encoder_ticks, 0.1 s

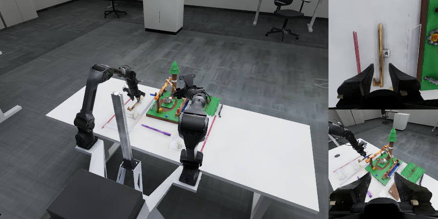R joints 9 67 -43 67 31 -80, 312 -141 280, 65 55 -52, 65 -76 0, 60. L joints -7 119 -82 -2 45 -9, 437 235 44, 19 0 -98, -1 -100 -1, 39. Camera -614 -423 926, 72 31 -62, 38 -92 -1
2148,2814,1562,2815,2404,1132,60,1965,3405,1120,2026,2557,1945,39

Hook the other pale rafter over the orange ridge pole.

2148,2814,1562,2815,2404,1132,60,1964,3431,1123,2024,2534,1948,38
